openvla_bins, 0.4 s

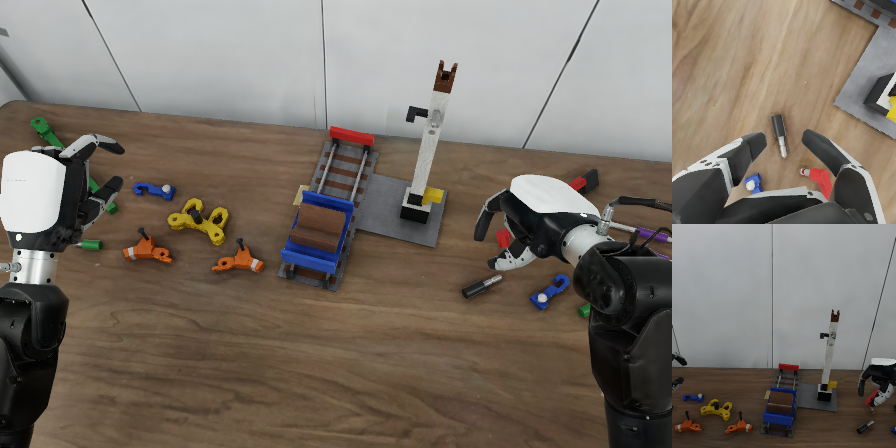R 203 34 705, -27 57 78, -24 -82 52, 29, tips -9 130 178, -6 180 173, -12 129 110, -34 125 105, -51 127 109. L -295 -78 705, 53 -28 80, 16 -90 -42, 30, tips 53 130 170, 49 182 163, 41 132 105, 62 128 97, 78 128 96. Camera 759, -1 -47 -88

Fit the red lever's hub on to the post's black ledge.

135 131 127 119 147 78 69 128 128 128 128 128 128 128 128 128 128 128 128 128 128 128 128 128 128 128 128 128 89 128 128 128 128 128 128 128 128 128 128 128 128 128 128 128
